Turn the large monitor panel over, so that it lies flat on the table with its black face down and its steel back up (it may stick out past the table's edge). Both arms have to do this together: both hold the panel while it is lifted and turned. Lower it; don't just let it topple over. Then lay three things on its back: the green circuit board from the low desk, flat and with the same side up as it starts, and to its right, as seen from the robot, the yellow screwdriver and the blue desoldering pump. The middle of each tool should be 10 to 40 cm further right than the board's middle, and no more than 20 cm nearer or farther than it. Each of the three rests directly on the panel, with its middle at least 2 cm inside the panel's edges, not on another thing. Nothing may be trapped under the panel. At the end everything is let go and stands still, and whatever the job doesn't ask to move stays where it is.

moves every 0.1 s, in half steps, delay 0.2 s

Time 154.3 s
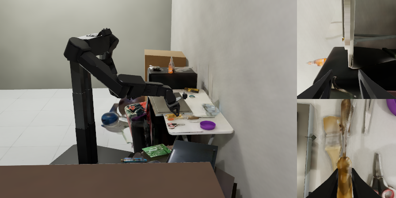C520 R548682674539592508520500402022e466615632 L488690801600500499500600500043e421635846

R489480545500496496490
R484486559504492499490
R479488570502494499490
R474488584501492497490
R480490567503492497490
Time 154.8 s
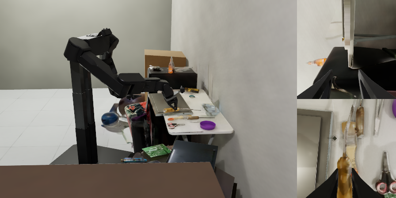C520 R544677684541591507520499402022e467614634 L488690801600500499500600500043e421635846

R480490563504492499490
R479490559
R475486577501494497490
R481488569503492497490
R481488564504492499490
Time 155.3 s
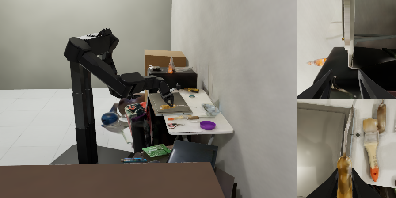C520 R539677698541591508522499403022e469616640 L488690801600500499500600500043e421635846

R478490557
R475488571501494497490
R477490566504492499490
R485504546504494499490
R493516526
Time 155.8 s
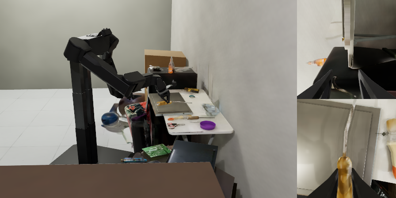C520 R534676713541591510526499403022e472618648 L488690801600500499500600500043e421635846

R492520524
R494516524
R498508518
R500508506
R503510501
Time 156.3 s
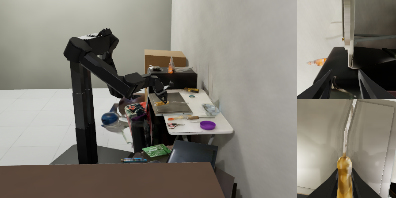C520 R531681720540591512528500404022e472622653 L488690801600500499500600500043e421635846

R503512501
R503512503
R504510505
R503504503
hold
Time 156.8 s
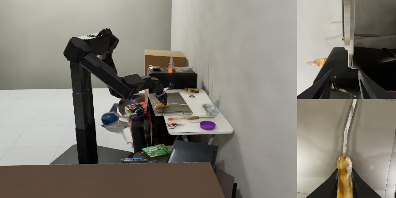C520 R531684720540591511527500404022e472624654 L488690801600500499500600500043e421635846

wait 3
R500500500500500500518
R500500500500500500518
R500500500500500500516
hold
R502496499
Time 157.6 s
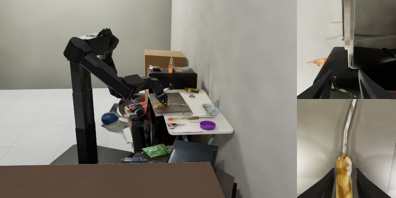C520 R531685721540591511527500404037e471624654 L488690801600500499500600500043e421635846

R503496501
R502496499
R502496499
R503496501
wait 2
R493482498
R486468497
R476442487
R472428470
R472448440499502496500
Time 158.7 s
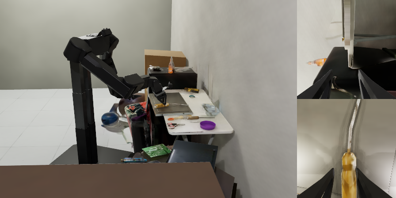C520 R528681723539591512528501404038e471623653 L488690801600500499500600500043e421635846

R468474424
R462490420500506500500
R478494446
R478498451
R471500438498504501500
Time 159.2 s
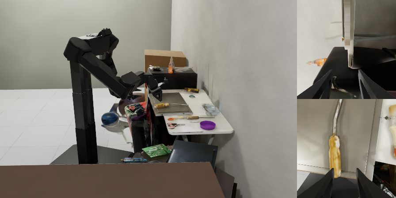C520 R521672710541590511525500403038e468619640 L488690801600500499500600500043e421635846

R463502416498508501500
R476504436498506501500
R474504446501504502500
R466504442501504502500
R458506422501508502500
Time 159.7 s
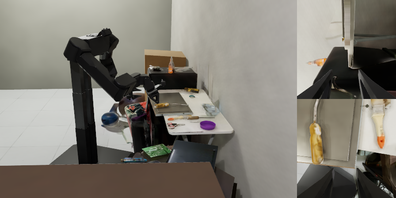C520 R516671698542590509523499403038e461618628 L488690801600500499500600500043e421635846

R472508436499508503500
R472504446
R468502443501504502500
R460504421501508502500e431504440
R470510436501508502500e445508456
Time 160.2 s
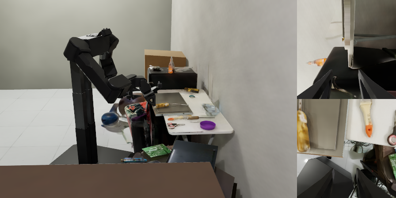C520 R510671686542590509521499402038e454618619 L488690801600500499500600500043e421635846

R470512447501508502500
R466508442
R459510423501508504500
R469514433500510504500
R472514446501506504500
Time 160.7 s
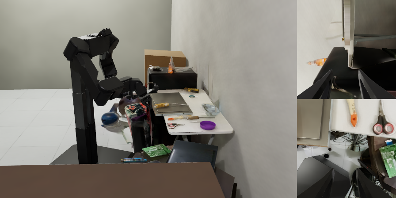C520 R503672673543590507518499402038e442617609 L488690801600500499500600500043e421635846

R469514445503504501500
R459520419500510504500
R467518433498510507500
R474516446499506503500
R472520442503504501500
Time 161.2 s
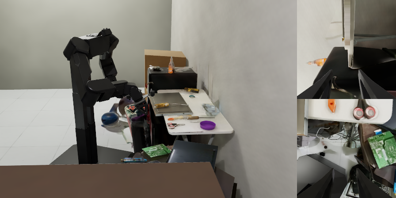C520 R497675658543590505513499401038e429615601 L488690801600500499500600500043e421635846

R461532416500510504500
R471524428498512505500
R475524439500510504500
R475526437501508502500
R461538412498512505500
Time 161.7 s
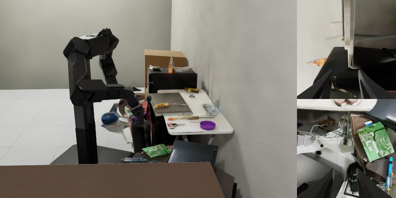C520 R493679647544590505512500401038e418612596 L488690801600500499500600500043e421635846

R470528426496510506500
R476528436498510505500
R477530438501508502500e459496492
R464542413498510505500
R468532424496512506500
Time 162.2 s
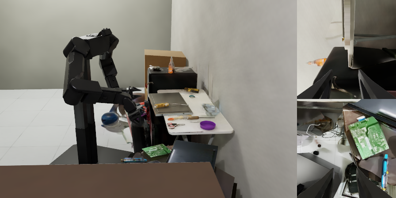C520 R489684637544589505510501401038e411610593 L488690801600500499500600500043e421635846

R474528431498512505500
R476528436501508502500
R466540412498510505500
R468530424496510506500
R471528428495512504500
